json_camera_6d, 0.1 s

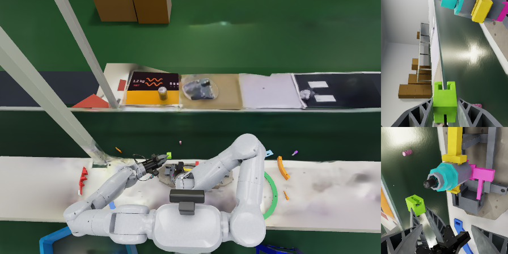R -83 236 1206, -30 -10 95, -12 99 6, 45. L -136 169 1305, 81 -37 45, -7 70 71, 20. Camera 1317, -2 -53 -85
{"right": {"position": [-0.083, 0.236, 1.206], "rotation": [0.945, 0.094, 0.313, -0.119, 0.991, 0.061], "gripper": 0.045}, "left": {"position": [-0.136, 0.169, 1.305], "rotation": [0.582, 0.607, -0.541, -0.071, 0.701, 0.709], "gripper": 0.020}}

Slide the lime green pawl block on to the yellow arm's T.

{"right": {"position": [-0.083, 0.236, 1.207], "rotation": [0.945, 0.093, 0.313, -0.119, 0.991, 0.062], "gripper": 0.045}, "left": {"position": [-0.128, 0.178, 1.305], "rotation": [0.555, 0.645, -0.525, -0.087, 0.673, 0.734], "gripper": 0.000}}
